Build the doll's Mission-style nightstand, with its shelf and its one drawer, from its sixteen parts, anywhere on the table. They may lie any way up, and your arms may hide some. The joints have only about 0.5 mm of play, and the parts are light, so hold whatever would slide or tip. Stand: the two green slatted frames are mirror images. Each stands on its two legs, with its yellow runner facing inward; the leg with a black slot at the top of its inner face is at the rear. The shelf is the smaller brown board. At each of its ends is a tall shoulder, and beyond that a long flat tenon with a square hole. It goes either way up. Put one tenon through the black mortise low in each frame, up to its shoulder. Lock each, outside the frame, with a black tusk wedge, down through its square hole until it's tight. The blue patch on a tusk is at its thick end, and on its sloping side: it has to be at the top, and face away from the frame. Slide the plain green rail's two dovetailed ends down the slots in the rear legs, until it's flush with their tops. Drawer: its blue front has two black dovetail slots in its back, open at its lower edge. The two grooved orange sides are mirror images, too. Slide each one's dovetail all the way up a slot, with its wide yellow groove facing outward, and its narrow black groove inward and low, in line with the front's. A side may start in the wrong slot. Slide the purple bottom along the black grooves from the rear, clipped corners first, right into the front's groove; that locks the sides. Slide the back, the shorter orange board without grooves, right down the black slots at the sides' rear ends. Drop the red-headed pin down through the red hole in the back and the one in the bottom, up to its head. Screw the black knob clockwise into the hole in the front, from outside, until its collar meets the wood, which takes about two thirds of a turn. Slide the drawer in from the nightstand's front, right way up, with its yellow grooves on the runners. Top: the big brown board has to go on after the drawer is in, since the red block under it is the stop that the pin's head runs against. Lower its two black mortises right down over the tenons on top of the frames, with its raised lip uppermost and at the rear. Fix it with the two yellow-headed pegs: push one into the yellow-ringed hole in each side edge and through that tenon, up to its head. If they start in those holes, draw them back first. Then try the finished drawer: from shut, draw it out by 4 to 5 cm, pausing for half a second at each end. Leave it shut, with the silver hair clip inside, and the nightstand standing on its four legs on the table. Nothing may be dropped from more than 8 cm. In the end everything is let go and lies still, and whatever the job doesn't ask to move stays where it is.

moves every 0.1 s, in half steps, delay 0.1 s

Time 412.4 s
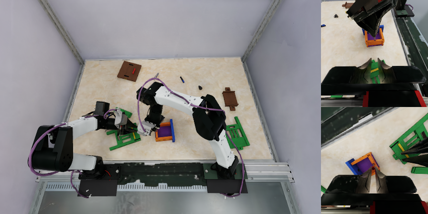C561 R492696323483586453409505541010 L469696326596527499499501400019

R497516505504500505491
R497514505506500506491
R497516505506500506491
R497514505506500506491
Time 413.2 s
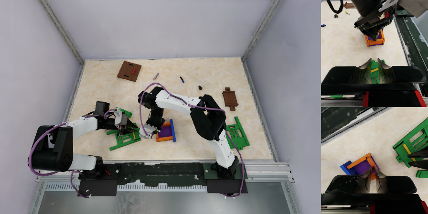C561 R493702322484587452409505540021 L469696326596527499499501400019

R491496511506500509500
R488496511506500509500
R486496510506500509500
R488496511504500508500
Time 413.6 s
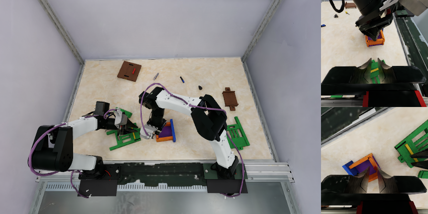C561 R493702322484587453409505540023 L469696326596527499499501400019

R488486511504500508500
R487476508504500508500
R487464508504500508500
R487452508506500506500
R487440508504500505500
R490428508504500505500
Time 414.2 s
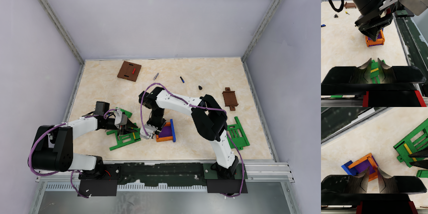C561 R492701323482587455408502540023 L469696326596527499499501400019

R500438500
R511452491
R513462487
R512464489
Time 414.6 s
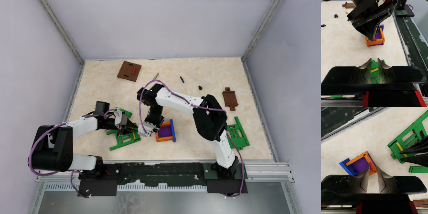C561 R490697324480587456408500540023 L469696326596527499499501400019

R509464489
R508464491
R508466491
R507474493
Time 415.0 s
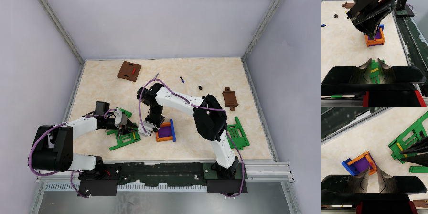C561 R491696324481587455408500540023 L469696326596527499499501400019

R507484493
R504496493
R502504497
R498506499
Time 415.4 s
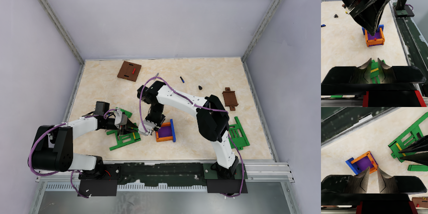C561 R492692323481587455408501540023 L469696326596527499499501400019

R497506501
R497506501
R497506501
R499506502
R499506502
R499506502
R499506502
R499506502
R504480498502502504500 L504482519499494502518
R512456493504502508500 L510466538499488504518
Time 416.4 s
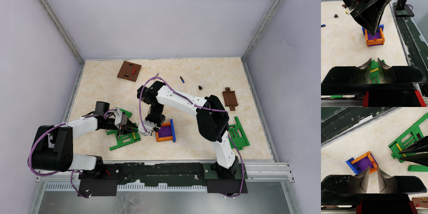C561 R491692323481587455408501540023 L469696326596527499499500400023

R526432483510502514500 L515460568498480506514
R538412472514502519500 L522458589501476510500
R543410471515502520500 L523466595499472509500
R527438482512502515500 L523476602498470511500
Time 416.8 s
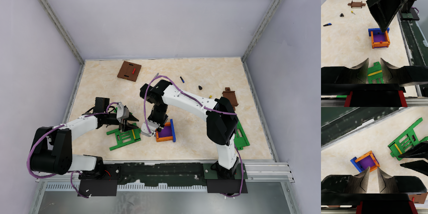C561 R495684321476588459409493540023 L471692334595529505506499400037

R513476492504502508500 L522486604495466511500
R505506496 L522488611495464511500
R505518496496500495500 L522486614498462511500
R504514498 L523486617498462511500
